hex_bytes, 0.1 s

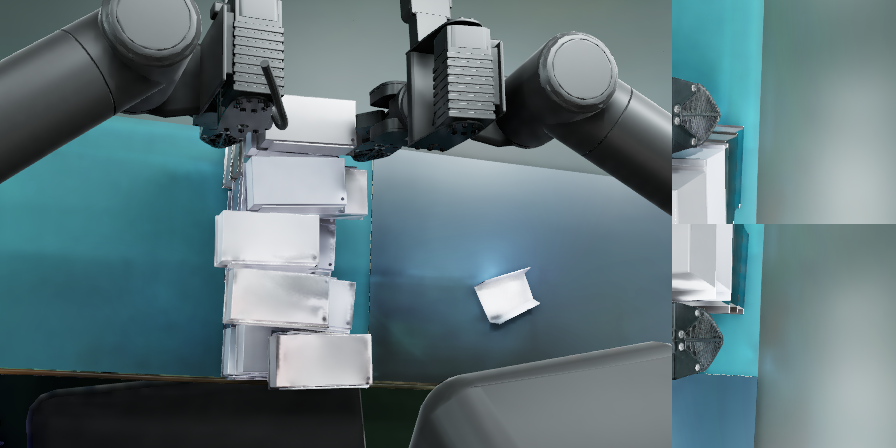R 304 884 261, -6 100 0, 100 6 0, 0. L 132 883 264, 5 100 0, 100 -5 1, 0. Camera 967, 28 94 18, 96 -29 0

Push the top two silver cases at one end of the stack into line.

8027F47FF800800800FFF7FE80F7FF800800800FFF
